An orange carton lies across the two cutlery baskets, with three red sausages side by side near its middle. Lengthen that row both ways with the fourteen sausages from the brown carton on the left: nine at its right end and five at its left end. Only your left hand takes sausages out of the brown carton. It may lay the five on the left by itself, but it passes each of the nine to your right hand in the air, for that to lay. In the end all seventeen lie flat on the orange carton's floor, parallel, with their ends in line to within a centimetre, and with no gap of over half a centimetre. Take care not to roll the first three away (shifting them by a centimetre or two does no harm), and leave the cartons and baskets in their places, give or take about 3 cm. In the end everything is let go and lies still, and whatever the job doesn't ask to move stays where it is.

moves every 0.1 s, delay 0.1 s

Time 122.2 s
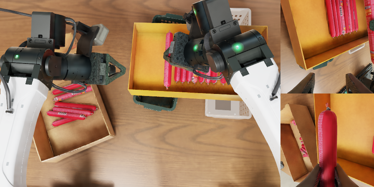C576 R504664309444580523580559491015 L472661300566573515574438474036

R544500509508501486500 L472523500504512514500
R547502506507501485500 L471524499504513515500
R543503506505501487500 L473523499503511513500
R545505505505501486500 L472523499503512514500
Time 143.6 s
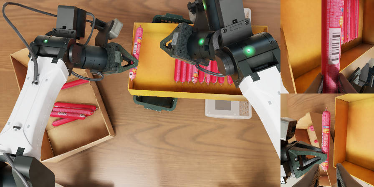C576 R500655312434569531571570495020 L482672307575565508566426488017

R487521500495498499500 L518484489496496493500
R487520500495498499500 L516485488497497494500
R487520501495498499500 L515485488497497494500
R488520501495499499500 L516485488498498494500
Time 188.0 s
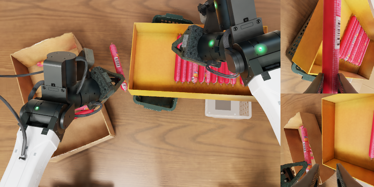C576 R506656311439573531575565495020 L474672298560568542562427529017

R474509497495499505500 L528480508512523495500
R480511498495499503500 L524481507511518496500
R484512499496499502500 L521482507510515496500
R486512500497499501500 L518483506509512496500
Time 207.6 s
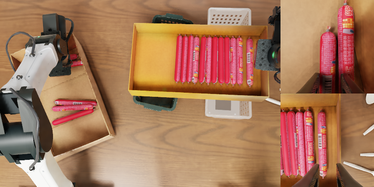C576 R564674311503594535600501491020 L412717324466593514488481597026

R500503499 L501511493496500499500
L501511493497500499500
L502511493497500499500
L501511493497500499500
L501507494
L501503496499500500500
L501499497
L500496498500500500500
L500495495
L501494492498500499500
L501494492
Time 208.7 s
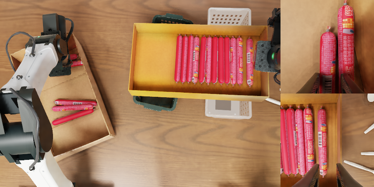C576 R564675310502594534600501491020 L412717324466593513488481598026

L501494494
L500493497
L500493497
L500493497
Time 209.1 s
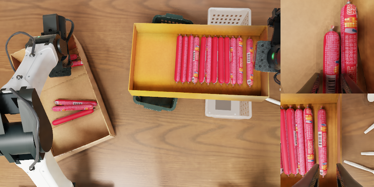C576 R564675310502594534600501491020 L412717323466593512488483598026

L500493497
L500493497
L500493498
L500493498
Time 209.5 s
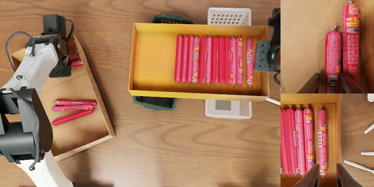C576 R564675310502594534600501491020 L412717322467594512488484598026

L500493499
L499495500
L499497500
hold
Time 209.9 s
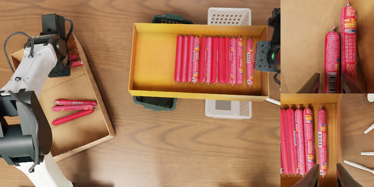C576 R564675310502594534600501491020 L412715322467593513488483598026

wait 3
L500502498
L500503497499500500500
L500505498
L499506501
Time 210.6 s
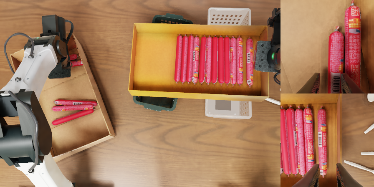C576 R564675310502594534600501491020 L412716321467594512488483598026

L499508501499500500500
L499510501
L499512501
L499514501
L499514501
L500514500
L500513499
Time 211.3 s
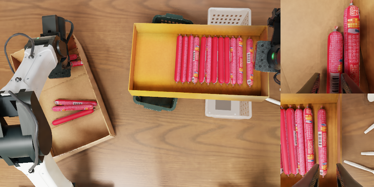C576 R564675310502594534600501491020 L412716322467593512488483598026

L500513499
L499514499
L500513500
L500513499497500500500
L500511498497500500500
L500506500
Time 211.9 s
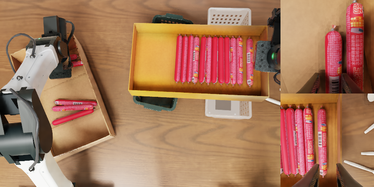C576 R564675310502594534600501491020 L412718322467594511488484598026

L500503500
L500503501
L500503500
L499503500499500500485
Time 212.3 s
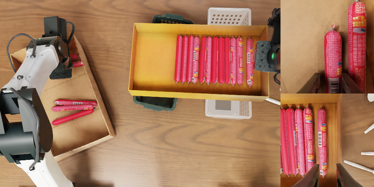C576 R564675310502594534600501491020 L412718321467594511488484598026

L499503500499500500485
L500502501499500500493
L500502501499500500495
L500502501499500500495
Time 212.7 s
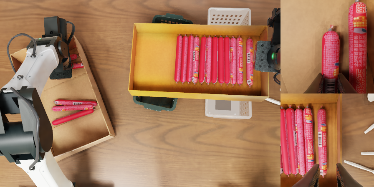C576 R564675310502594534600501491020 L412718321467594511488485598017

L500502501500500500494
L500502501500500500504
hold
L500485500501500500500
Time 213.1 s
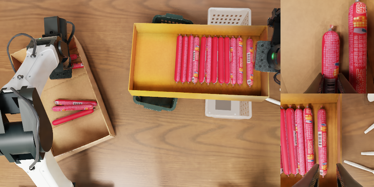C576 R564675310502594534600501491020 L412718321467594511488485598016

L500468499504500500500
L500445499505500501500
L500422501507500501500
L499427511511500501500
L503427517513506502500
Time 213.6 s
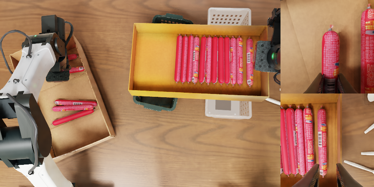C576 R564675310502594534600501491020 L413710317467594505488491599016

L508434509508512502500
L518438505506519503500
L526438509507524503500
L537444509507528503500
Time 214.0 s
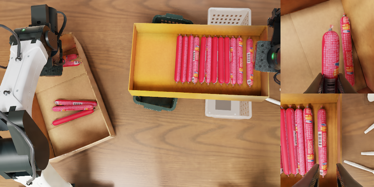C576 R564675310502594534600501491020 L414697318467594510498489599016

L541451508506529503500
L542457506504529503500
L542460503503528503500
L543460503504528502500
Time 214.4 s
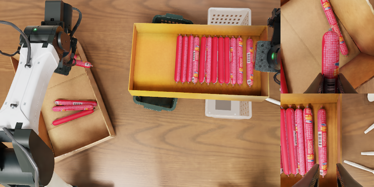C576 R564675310502594534600501491020 L427690318469593518527490596016

L543457504505528502500
L543455505506529501500
L543455505506529501500
L544457503505528501500
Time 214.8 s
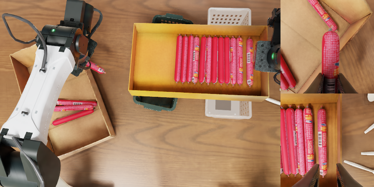C576 R564675310502594534600501491020 L440685318473594523553494585016

L545458502505528501500
L545460502505528500500
L545463501505529500500
L545466501505529500500
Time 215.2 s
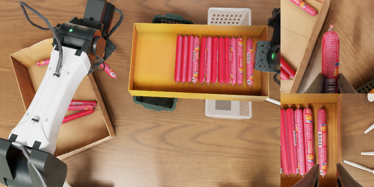C576 R564675310502594534600501491020 L453681318479594527575497566016

L547470500504529500500
L547474500503528500500
L547479500503528500500
L547486500501528500500
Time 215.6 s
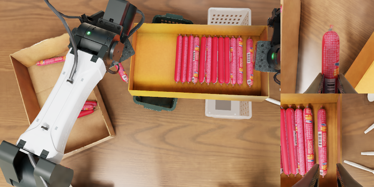C576 R564675310502594534600501491020 L467676317487594533591498542016

L547491499500529501500
L546491500500528500500
L542489499501526500500
L535487499501521499500
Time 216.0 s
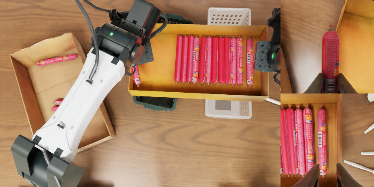C576 R564675310502594534600501491020 L480677317494594533599501516016

L530487499501516499500
L526487499502512498500
L523487499502509498500
L521486499503508498500
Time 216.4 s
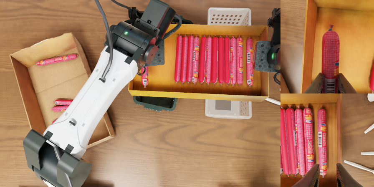C576 R564675310502594534600501491020 L488678316498595531600502501016

L519486500503506498500
L517486499503506498500
L517486499502505497500
L516486499502505497500
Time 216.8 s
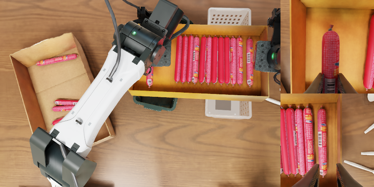C576 R564675310502594534600501491020 L492678316499595531600502496016

L516486499503505497500
L513486498503504497500
L511486499503503497500
L509486500503502497500
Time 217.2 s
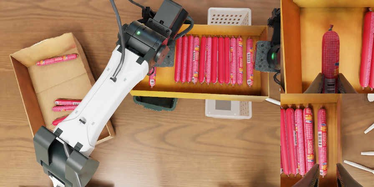C576 R564675310502594534600501491020 L494678316500595531600502493016

L508486500503502497500
L508486499503502497500
L508486499503502497500
L507487499503502498500
L504489499
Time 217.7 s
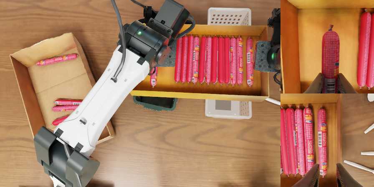C576 R564675310502594534600501491020 L495677316501595531600501492016

L501491499
L500493499
L499493499
L499493500
L500493499
L500493500
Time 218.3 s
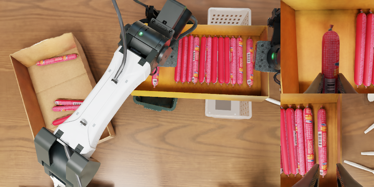C576 R564675310502594534600501491020 L496676316502595532600501491016

L500494500
L500496500
hold
hold
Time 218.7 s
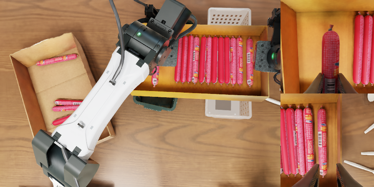C576 R564675310502594534600501491020 L496675316503594533600500491016

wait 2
L508509509502499498500
L517517519504498497500
L519522521504498497500
L516538517499497500500
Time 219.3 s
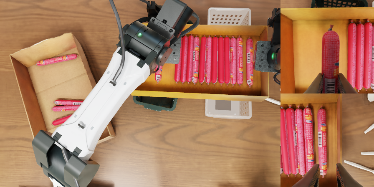C576 R564675310502594534600501491020 L499673319507592538599497490016

L511549514495497503500
L508551513494496504500
L506542510495497503500
L504535508497497502500
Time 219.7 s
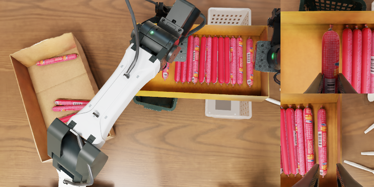C576 R564675310502594534600501491020 L503682322506593537600497491016

L503531507497497502500
L502534505496497503500
L501537504495498504500
L500534504496498504500
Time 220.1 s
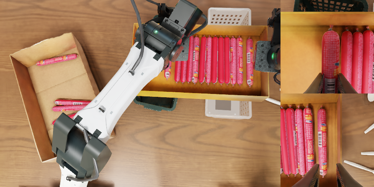C576 R564675310502594534600501491020 L504686324506593536600497491016

L500530504497498503500
L500529504497498503500
L500532502496498504500
L500534502495498504500
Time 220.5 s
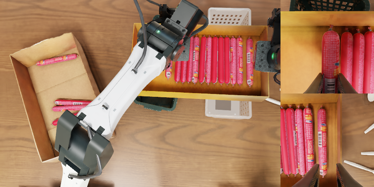C576 R564675310502594534600501491020 L505688324506593536600497491016

L499531502496498504500
L499526503497497503500
L499522503498497502500
L499522503498497502500
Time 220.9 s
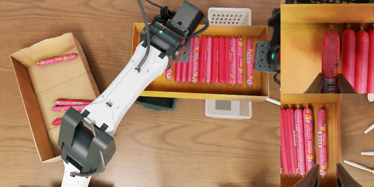C576 R564675310502594534600501491020 L505691324505594534600498491016

L498522502497498503500
L498523501497498503500
L498520501497498503500
L498512501
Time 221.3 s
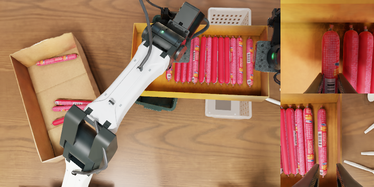C576 R564675310502594534600501491020 L505694325503594533600500492016

L499505501
hold
hold
hold
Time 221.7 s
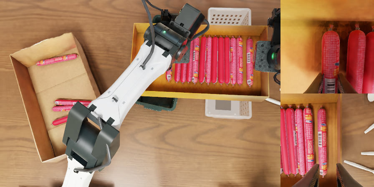C576 R564675310502594534600501491020 L505696325502595532600501493016

hold
hold
hold
hold
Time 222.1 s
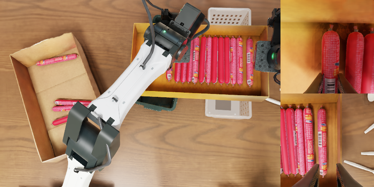C576 R564675310502594534600501491020 L505696325502595533600501493016

hold
hold
hold
L500500499500500500514
hold
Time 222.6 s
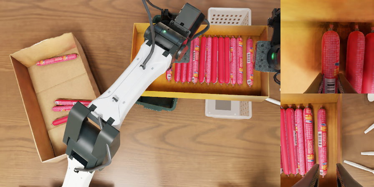C576 R564675310502594534600501491020 L505696325501595532600501493019

hold
L500500499500500499491
L500500499500500499491
L500500499500500499495
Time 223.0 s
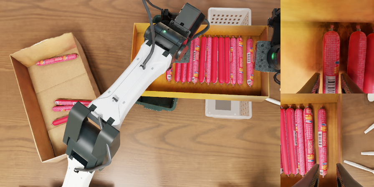C576 R564675310502594534600501491020 L505696325501595533600501493023

hold
hold
hold
L499501498
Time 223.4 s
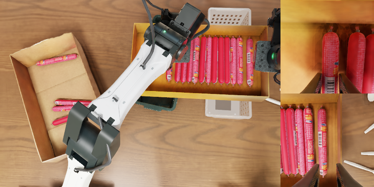C576 R564675310502594534600501491020 L505696325501594533600501493021

hold
L499499492498500501500
L499500485496500503500
L499490486498500502500
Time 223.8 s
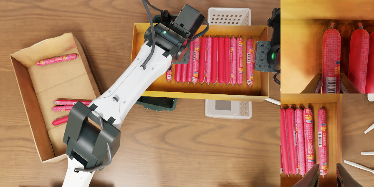C576 R564675310502594534600501491020 L505697324501595531600501494021

L501479491501500500500
L500463493504500497500
L500449496507500496500
L498438496508493494500
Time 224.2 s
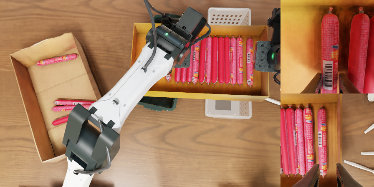C576 R564675310502594534600501491020 L504695321499596529600503493021

L497435497508486494500
L486442500509480493500
L474451501511476493500
L461465500510474494500
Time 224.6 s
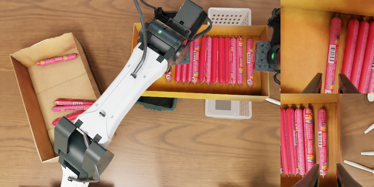C576 R564675310502594534600501491020 L503680318501594533600498505021

L450478500508472495500
L459489503505478497500
L459493502505478498500
L459494500506478497500
